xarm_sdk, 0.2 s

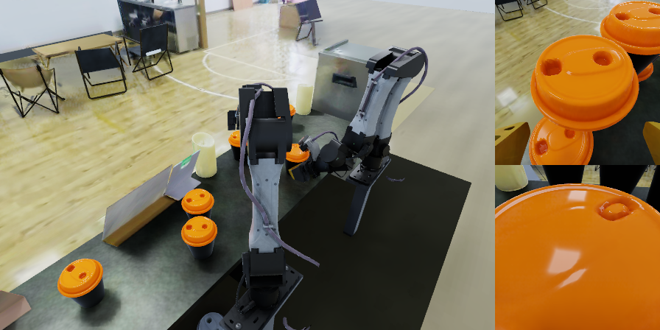R 196 -136 32, 89 11 -45, 14 -99 2, 70. L 376 -96 162, 59 -64 -48, -73 -68 0, 93. Camera -196 606 663, 51 -61 -61, -77 -64 0
right.set_servo_cartesian([195.5, -135.9, 32.1, 177.7, -63.4, 9.8])
right.set_gripper_position(629)
left.set_servo_cartesian([375.5, -95.9, 162.0, 179.9, -61.2, -47.2])
left.set_gripper_position(838)

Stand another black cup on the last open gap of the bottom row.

right.set_servo_cartesian([197.2, -135.3, 61.1, 178.0, -66.8, 8.7])
right.set_gripper_position(608)
left.set_servo_cartesian([351.9, -59.3, 213.0, 179.9, -62.7, -46.3])
left.set_gripper_position(846)
